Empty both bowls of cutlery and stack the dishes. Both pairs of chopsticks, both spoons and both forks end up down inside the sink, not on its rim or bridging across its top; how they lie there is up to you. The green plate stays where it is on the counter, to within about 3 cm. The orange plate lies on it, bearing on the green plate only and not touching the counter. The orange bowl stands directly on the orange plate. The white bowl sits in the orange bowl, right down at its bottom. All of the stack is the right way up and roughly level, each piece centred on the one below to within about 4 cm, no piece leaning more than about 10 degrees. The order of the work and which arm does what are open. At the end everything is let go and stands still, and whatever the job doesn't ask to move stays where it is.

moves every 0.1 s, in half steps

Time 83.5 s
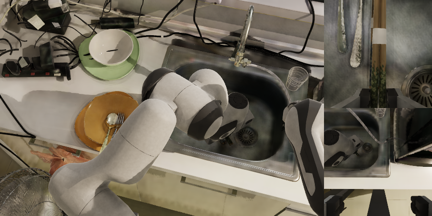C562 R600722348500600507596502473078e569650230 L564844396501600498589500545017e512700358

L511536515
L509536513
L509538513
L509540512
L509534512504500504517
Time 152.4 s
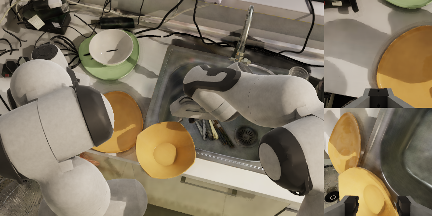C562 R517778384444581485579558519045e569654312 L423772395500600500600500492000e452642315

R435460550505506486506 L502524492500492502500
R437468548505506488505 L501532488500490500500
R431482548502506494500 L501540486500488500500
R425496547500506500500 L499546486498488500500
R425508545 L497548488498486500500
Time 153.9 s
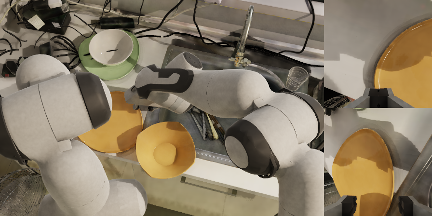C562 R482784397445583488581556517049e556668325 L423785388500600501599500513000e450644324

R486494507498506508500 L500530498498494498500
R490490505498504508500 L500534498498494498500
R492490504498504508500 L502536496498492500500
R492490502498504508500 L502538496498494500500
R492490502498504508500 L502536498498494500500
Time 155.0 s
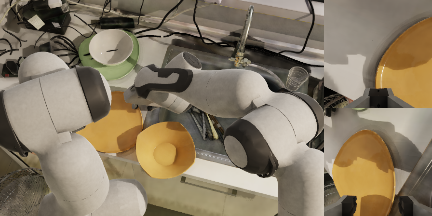C562 R482784398445583488581556517049e556669326 L423790386499600501598501519000e449646328

R494492500498504506500 L504516506
R494492502500504506500 L504516506
R498494502 L502514506
R500494502 L498512506
R500496502 L494508506
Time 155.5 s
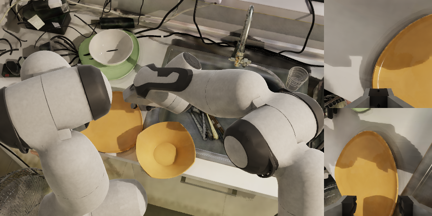C562 R481784398444582489580557515049e556669326 L424791386500600500598500519000e449646330

R502496502 L494504508
R502496502 L494500508
R502496502 L495500510
R502496502 L495500510
R502496502 L495500510
R502496500 L493500510
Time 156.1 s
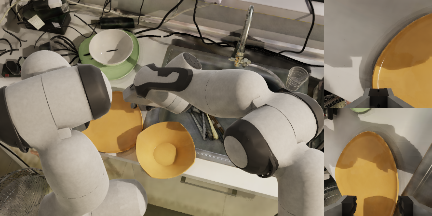C562 R480784398443582489580558514049e556669326 L424792386500600500598500519000e449646330

R502496500 L493500510
R502496500 L494500508
R504498500 L494500506
R504498500 L494500504
R504498500 L494500504
R504498500 L494500504
R504498500 L494500504
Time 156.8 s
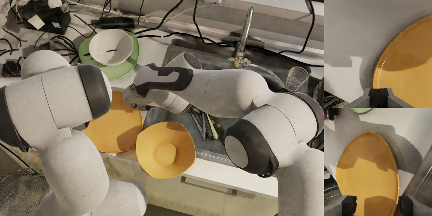C562 R480783398443581489580558514049e556669326 L424791386499600501598500519000e449646330

R504498500 L496502504
L496502502
hold
hold
R500500496
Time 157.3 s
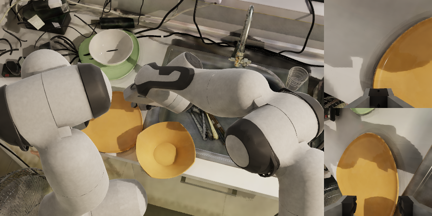C562 R481783398442581489579559515049e556669326 L423792387499600501598501520000e449647331

R500500496
R502500496
hold
hold
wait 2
L502514500
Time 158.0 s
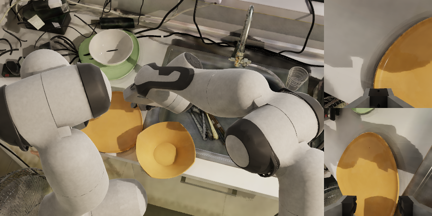C562 R481783398442581489579559515049e556669326 L423792387500600500598500519000e449647331

L504528500
L504534500
L502534502
L498530504
L496526504
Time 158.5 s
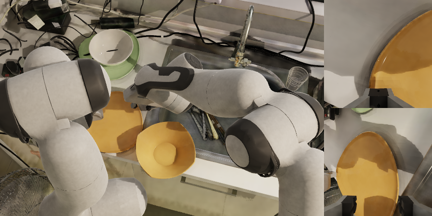C562 R481783398442581489580559515049e556669326 L425797386501600499598499519000e448649336

L494522504
L494520504
L494520504
L496520504
L496522504
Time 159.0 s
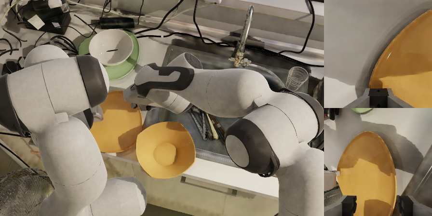C562 R481783398442581489580559515049e556669326 L424800386501600499598499519000e447651339

L498518504
L498514502
L500510502
L500506502
L500506502
L500506502
L500506502
L500506502
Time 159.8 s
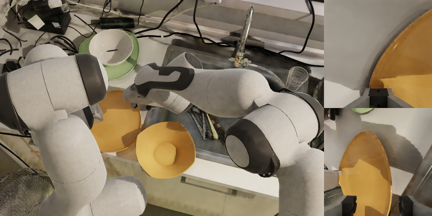C562 R481783398442581489580559515049e556669326 L424801387501600499598500519000e446652341

L500506502
L500506502
L500506500
L502504498
L502504498
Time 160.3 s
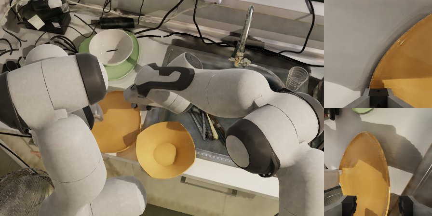C562 R481783398442581489580559515049e556669326 L424801387500600500598500519000e446652341

L502504498
R486520497 L502504498
R476536495 L502504498
R472544496 L502504498
R464552498 L502504498
R462556500 L502504498
R460552504 L502504498
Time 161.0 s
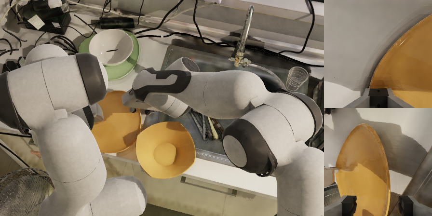C562 R479787395443581488580558515049e555670326 L424801387500600500598500519000e446652341

R463544510 L502504498
R465538514 L502504498
R465536516 L502504498
R465536516 L502504496
R467534516 L502504496
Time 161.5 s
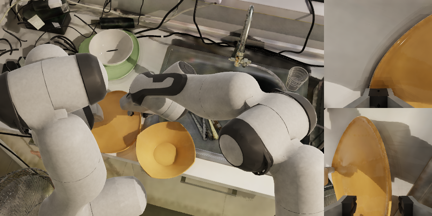C562 R477791394443582488580558515049e554673328 L424801387500600500598500519000e446652341

R467532516 L502504496
R467530516 L502504496
R469528516 L502504496
R471526516 L502504496
R473524516502500502495 L502504496
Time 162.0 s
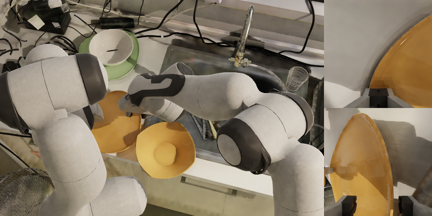C562 R476793394443582488580558515048e553674329 L424801387500600500598500519000e446652341

R475522516502500502495 L502504496
R475522516502500502495 L502504496
R475522516502502502495 L502504496
R475522516500502502495 L502504496
R475522516500502502495 L502504496
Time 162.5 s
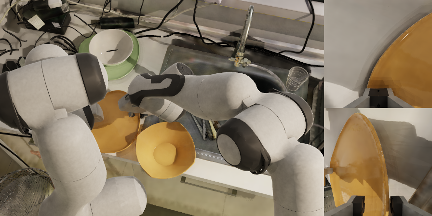C562 R476793394443582488580558515032e553674329 L424801387500600500598500519000e446652341

R475522516500502502495 L502502498
R475522516500502502495 L502502498
R475522514500500502495 L502502498
R477520513500502502495
R483514511500502502495
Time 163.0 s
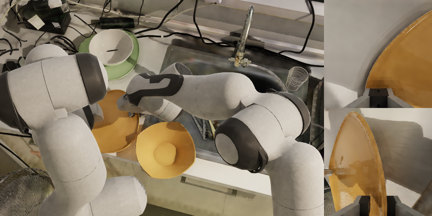C562 R474794395443581488580559515017e552676330 L424801387500600501598500519000e446652341

R486510507502500500495 L502502496
R488508505502500500495 L502502496
R490506505502500500495 L502502496
R490506505502500500508 L504502496
R490506505 L504502496
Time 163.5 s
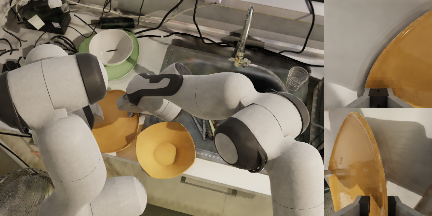C562 R474794396443581488580559515017e552677330 L424801387499600501598500519000e446652341

R490508505 L504502496
R490508505 L504502496
R490506505 L504502496
R490508505 L504502496
R490508505 L504502496
R490508505 L504502496
R490508505 L504502496
R490508505 L504502496
R490506503 L504502496
R490506503 L504502496
R490506503 L504502496
R490504503500500504490 L504472496
R490502503498500508490 L504442496
R490500503499502512490 L504412496
R496500502499502510490 L504412498
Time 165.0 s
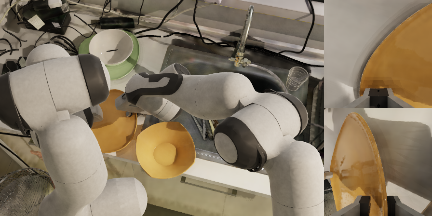C562 R472794396440579488578561515016e552677331 L424799387500600499598501519000e447651339

R502490506497500516490 L504390502502500500507
R504476508495500522490 L506380498502498500507
R503464512494500528490 L506372492502498500506
R505468510493500524490 L505392490504498500506
R505464510493498522487 L508392492504498500517
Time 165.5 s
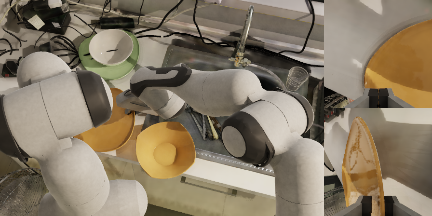C562 R470791397431572488570570514012e556678333 L424783390500600499598500519005e450644324

R505462510493498520488 L510392493504498500517
R501456510493498522489 L510384497502500502509
R502464508495498518490 L506404498
R504460506495498518491 L506398506502498504522
R506458506495498516492 L507396512502498504522
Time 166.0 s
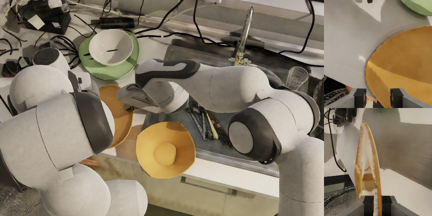C562 R469786398425564486563576512009e560678334 L425770392502600499598498519033e452641310

R506454506495498518492 L507390518500498504512
R508460504495498514493 L503404514
R510446501497498514493 L498428504
R512436499497498512493 L496452494
R512432495497498510493 L493470486
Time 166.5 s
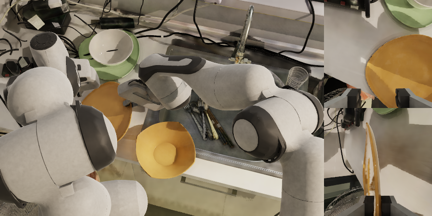C562 R468782400421560486559580511008e562678334 L427760396503600500598498519040e454640304

R516428493496496508493 L495474486
R517430491498496504493 L495474486
R517432489 L493474486500498506500
R517436485 L493474486500498506500
R519442483494498502493 L493474486500498506500
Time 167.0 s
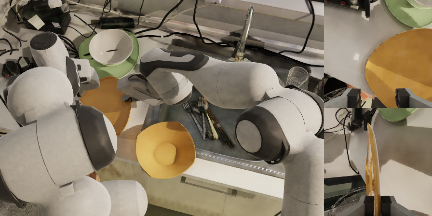C562 R468776402420558487557581513008e563675333 L427760396503600500598498519040e454640304

R521444481492498502493 L493474486500498506500
R521446479492498500493 L493474486500498506500
R523448479492498500493 L495474486
R523452477494498500493 L497478488
R523458477494498500493 L499484490
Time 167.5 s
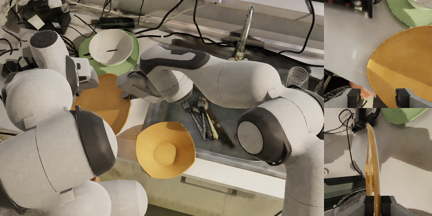C562 R468772402420558487556582513008e563674332 L426757395500600499598500520040e454640301

R523464477492498500493 L500494492
R523466475492498500493 L502500492
R523466477492498500493 L502502492
R523466477492498500493 L502502492
R523466477492498500493 L502502492
R523466477492498500493 L502502492
R523466477494498500493 L502500492
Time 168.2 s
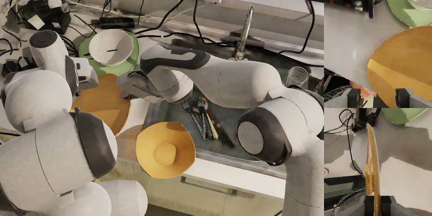C562 R468772402419558486556582513008e563673332 L426757395500600499598500520040e454640300

R523466477494498500493 L502500494
R521468481
R517470483
R513474483
R513474483
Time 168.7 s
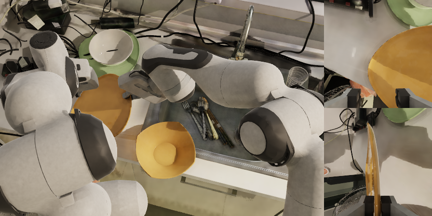C562 R469771401419557485556582512008e564672331 L426757394500600499598500520040e454640300

R513476483
R513476485
R513474485
R513474487
R513474487
R513474487
R513474487
R513474487
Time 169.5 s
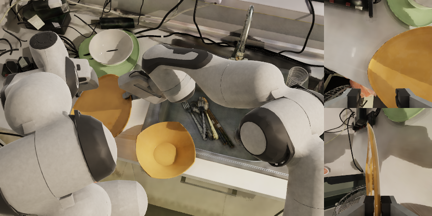C562 R469771401419557485556582512008e564672331 L426757394500600500598500520040e454640299

R513476487
R509482489
R506492492
R502498494
R500502496
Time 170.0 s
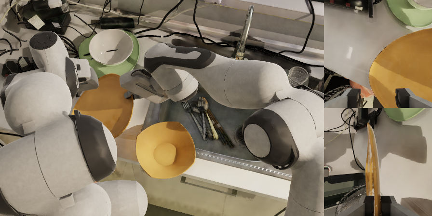C562 R471768399420557484556582512008e565669329 L426757394500600500598500520040e454640299

hold
hold
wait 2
L498500532504490492500
L498500562509480483500
L498500566509480481500
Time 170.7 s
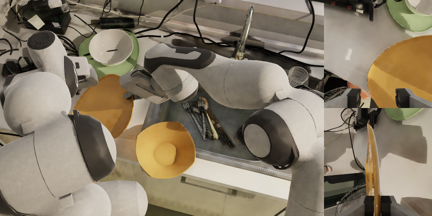C562 R471768399420557484556582511008e565669329 L426755396503600504597496524040e453640300

L495506586509476475500
L492512603508474473500
L492516593507478476500
L488518603507478476500
L490520609508476473500
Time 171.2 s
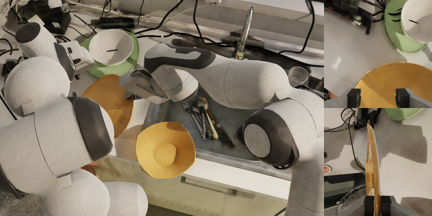C562 R471768399420557484556582511008e565669329 L426754409515598512590481540040e452641309

L492516597509480477500
L492520603509480477500
L494520609511476475500
L496520598509480477500
L498528602511480477500
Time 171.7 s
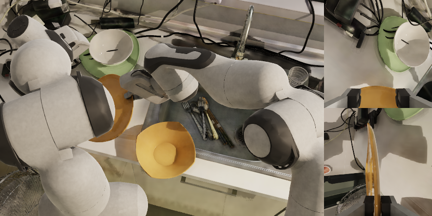C562 R471768399420557484556582511008e565669329 L425755423525594521579467552040e452643321

L503536610511480475500
L506536606511482477500
L514554603509484479500
L520568601509488481500
L524578595509490483500
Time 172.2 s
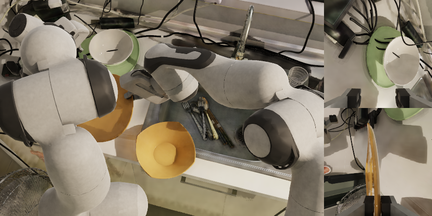C562 R471768399420557484556582511008e565669329 L427760436532590530567456560040e452648334

L517566577507494488500
L514564563506496492500
L513558551506500494500
L515552545506500494500
L514548541506502494500
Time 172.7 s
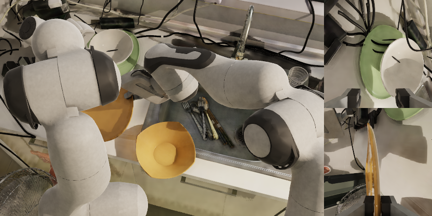C562 R471768399420557484556582511008e565669329 L430769443533589531565455561040e452653343

L512544539506500494500
L510540537506500494500
L510538535506500494500
L510536535506502494500
L510536533506502494500
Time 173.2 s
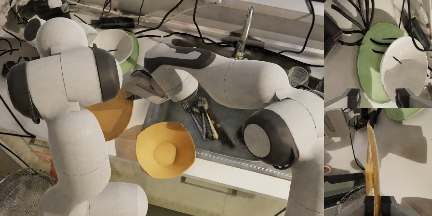C562 R471768399420557484556582511008e565669329 L431773444533589530565455561040e452655346

L510536533508502494500
L508532532508500494500
L506526530506500494500
L506522528506500494500
L504520528506500494500
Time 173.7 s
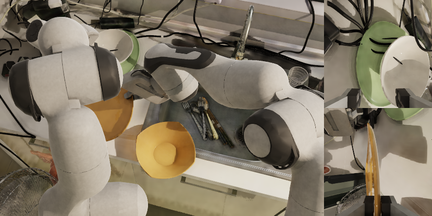C562 R471768399420557484556582511008e565669329 L432775445533589531565455561040e452656348

L504518526506500494500
L504520526506500494500
L506520526506500494500
L506520526506500494500
L506520526506500494500
L506520526506500494500
L506520526506500494500
L503518522504500494500
L501516516
L501508510
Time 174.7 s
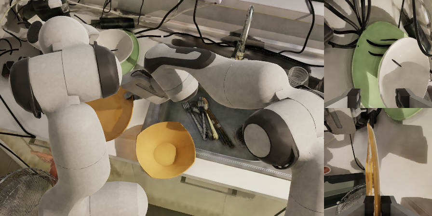C562 R471768399420557484556582511008e565669329 L432778448535588532564453560040e451658351

L500500506
L502494502
L502494500
L502494500
L504494500
L504494500
L504494500
L504494500
L502494498
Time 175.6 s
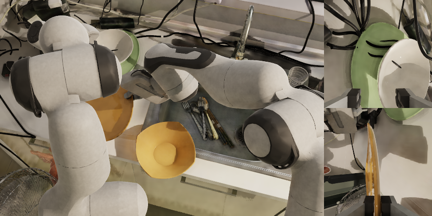C562 R471768399419557484556582511008e565669329 L432778449535588533564452560040e451659351

L502496498
L502496498
L510512503
L517526509
L517532511
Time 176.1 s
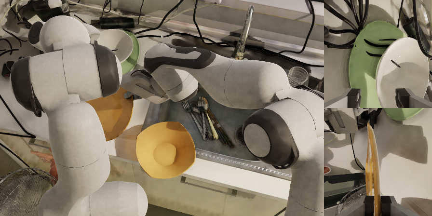C562 R471768399419557484556582511008e565669329 L434779449536587533563451560040e451659352

L515538515
L511538515
L507534516
L505526514
L503520512
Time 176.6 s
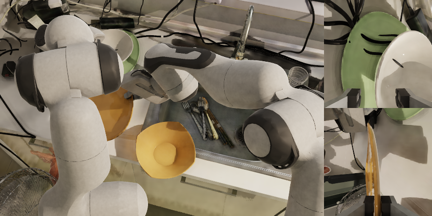C562 R471768399419557484556582511008e565669329 L436785451537587532563451560040e452663356

L501518512
L501518510
L500516508
L500514508
L500514508
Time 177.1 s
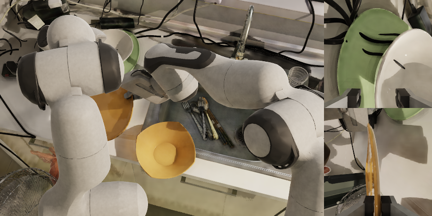C562 R471768399419557484556582511008e565669329 L437787452537587532563451560040e452664358

L498510506
L498506504
L496504504
L496502504
L496502504
L498504502
L498504502
L498504502
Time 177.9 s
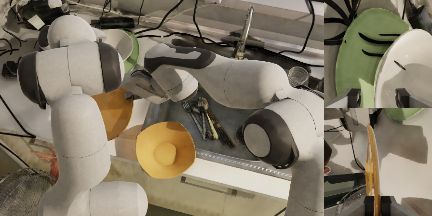C562 R471768399419557484556582511008e565669329 L437788453536587532563451560040e452665358

hold
hold
hold
hold
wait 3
L500498500500500500491
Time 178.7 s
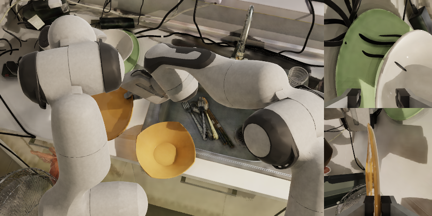C562 R471768399419557484556582511008e565669329 L437788453536587533564452560035e452665359

L500498500500500500491
L500500498500500500483
L500500498500500500483
L500500498500500500485
L500500498500500500495
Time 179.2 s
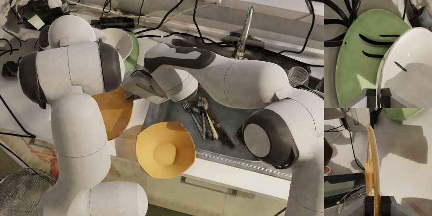C562 R471768399419557484556582511008e565669329 L437788453536587533564452560005e452665359

L500498498500500500495
L500498498500500500495
L513480491
L525464484
L537446474
L544428463
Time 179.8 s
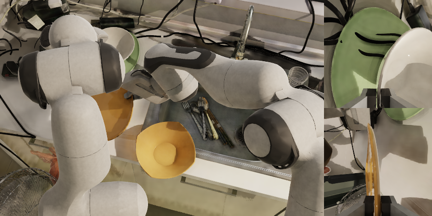C562 R471768399419557484556582511008e565669329 L439787453536587533564451559005e452664357

L545412443
L542402429
L527394412
L510388403
L482384395
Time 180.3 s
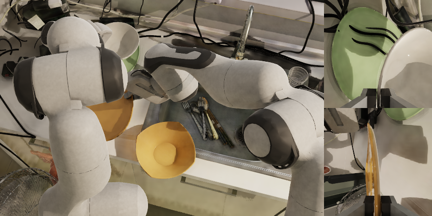C562 R471768399419557484556582511008e565669329 L443773447536587535564450559005e454655346

L461382390
L438384394494502500495
L422388396494502498495
L415412415494500496495
L414434433494500496495
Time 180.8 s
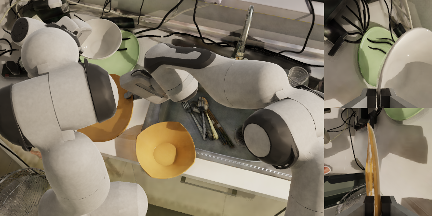C562 R471768399419557484556582511008e565669329 L428755435534587536564450559005e452646329

L419454449492500496495
L448472463492502498495
L447480479492504498495
L439482490494506500495
L426484496494506500495
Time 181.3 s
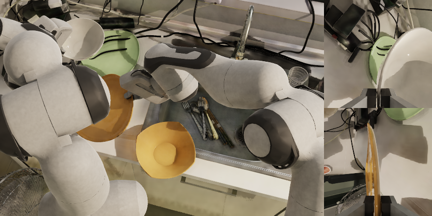C562 R471768399419557484556582511008e565669329 L415750432535586537562450560005e449645326

L432490496494506500495
L434498498492506500495
L444502499490506501495
L452502501490506501495
L458502501492506500495
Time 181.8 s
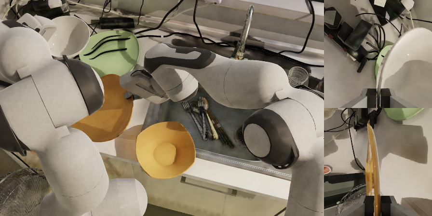C562 R471768399419557484556582511008e565669329 L404749433535586537563450559005e446647330

L466500496492504500495
L472498494492504498495
L475498491492504498495
L477496491492506498495
L477496491492506500495
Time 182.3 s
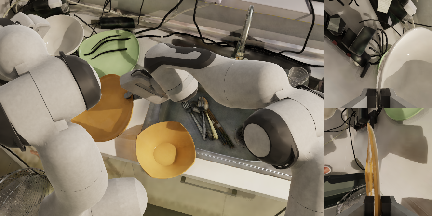C562 R471768399419557484556582511008e565669329 L399750435535586537563450560005e444648333

L477496489492506500495
L483496489492504500495
L489498487492504498495
L493498486492504498495
L497498486492504498495
